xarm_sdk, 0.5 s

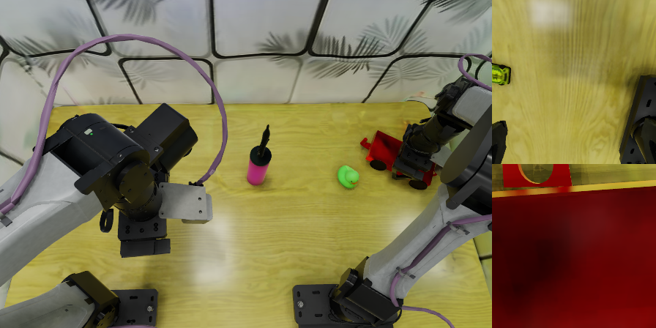R 311 -431 14, -2 0 -100, -86 50 2, 78. L 141 119 171, 0 0 -100, -100 -8 0, 89. Camera 6 -2 700, 40 -6 -91, -3 -100 5
right.set_servo_cartesian([310.7, -431.3, 13.9, 179.0, -0.5, -120.2])
right.set_gripper_position(744)
left.set_servo_cartesian([141.0, 119.0, 171.1, 179.8, 0.3, -85.6])
left.set_gripper_position(846)

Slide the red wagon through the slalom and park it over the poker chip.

right.set_servo_cartesian([293.4, -463.2, 15.1, 178.8, -1.3, -126.7])
right.set_gripper_position(704)
left.set_servo_cartesian([141.2, 119.2, 171.1, 179.8, 0.3, -85.6])
left.set_gripper_position(850)
